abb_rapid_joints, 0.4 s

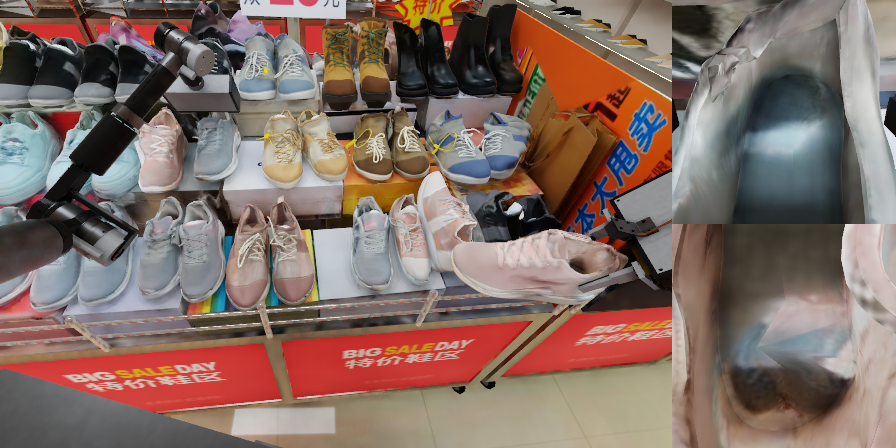R joints 150 -67 -93 -87 72 135 -52, 529 -312 228, -2 51 -86, 100 3 0, 74. L joints -143 -73 118 -78 -15 93 -36, 839 489 195, 52 16 -84, 28 -96 0, 82. Torso joints 530. Base. Head 13 47. Camera 139 16 638, 67 13 -73, 23 -97 3
T_ROB_R: MoveAbsJ [150.2,-66.6,-93.3,-86.8,72.2,135.1,-52.4], vmax, fine, tool0;
T_ROB_R: g_MoveTo 73.6;
T_ROB_L: MoveAbsJ [-142.6,-73.5,118.5,-77.7,-15.3,92.8,-36.4], vmax, fine, tool0;
T_ROB_L: g_MoveTo 82.0;
Set_torso [530.0];
Set_base [0.0,0.0,0.0];
Set_head [12.6,46.6];

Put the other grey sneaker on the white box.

T_ROB_R: g_MoveTo 33.3;
T_ROB_L: MoveAbsJ [-142.3,-73.6,118.5,-76.8,-15.1,91.5,-36.2], vmax, fine, tool0;
T_ROB_L: g_MoveTo 42.9;
Set_head [12.5,46.6];
